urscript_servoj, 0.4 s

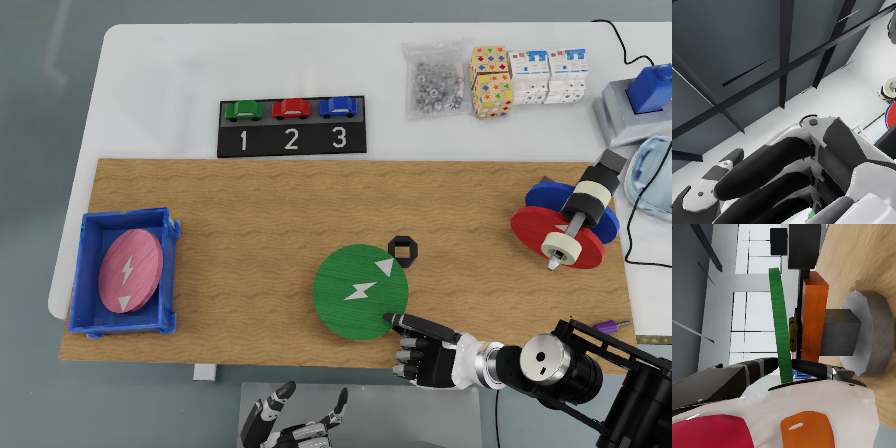R joints 36 -26 18 89 39 -29 -21, 319 0 110, 46 89 -1, -1 -1 -100, 9, tips -24 127 187, -25 161 192, -32 130 140, -50 131 138, -69 135 136. L joints 1 34 -18 -91 -57 -34 34, 208 74 216, 80 -32 50, 3 -82 -57, 64, tips 26 107 192, 27 186 198, 33 132 139, 50 134 137, 68 137 135. Camera 174 23 875, 34 7 -94, 9 -100 -4
servoj([0.6293, -0.4513, 0.3080, 1.5620, 0.6744, -0.4991, -0.3609]) # right
rq_move(231) # right
set_thumb([-0.024, 0.127, 0.187]) # right
set_index([-0.025, 0.161, 0.192]) # right
set_middle([-0.032, 0.130, 0.140]) # right
set_ring([-0.050, 0.131, 0.138]) # right
set_little([-0.069, 0.135, 0.136]) # right
servoj([0.0248, 0.5945, -0.3117, -1.5850, -0.9904, -0.5896, 0.5889]) # left
rq_move(93) # left
set_thumb([0.026, 0.107, 0.192]) # left
set_index([0.027, 0.186, 0.198]) # left
set_middle([0.033, 0.132, 0.139]) # left
set_ring([0.050, 0.134, 0.137]) # left
set_little([0.068, 0.137, 0.135]) # left

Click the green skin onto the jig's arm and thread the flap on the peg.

servoj([0.6458, -0.4447, 0.3197, 1.5512, 0.7182, -0.5272, -0.3988]) # right
rq_move(255) # right
set_index([-0.025, 0.160, 0.192]) # right
rq_move(79) # left
set_thumb([0.026, 0.108, 0.192]) # left
set_index([0.027, 0.185, 0.198]) # left
